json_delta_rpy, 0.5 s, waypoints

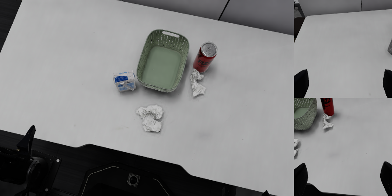R 98 -273 246, 83 16 -54, 16 -99 -6, 85. L 104 309 258, 86 8 -50, 4 -100 -7, 89. Camera 109 -31 847, 25 7 -97, 26 -96 0

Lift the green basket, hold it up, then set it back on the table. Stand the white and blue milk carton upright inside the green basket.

{"right": {"position": {"x": 117.9, "y": 16.1, "z": 37.7}, "rotation": {"roll": 6.8, "pitch": 23.4, "yaw": -11.9}, "grip": 0.45}, "left": {"position": {"x": 70.0, "y": -56.1, "z": 9.2}, "rotation": {"roll": 2.3, "pitch": 11.5, "yaw": -23.5}, "grip": 0.80}}
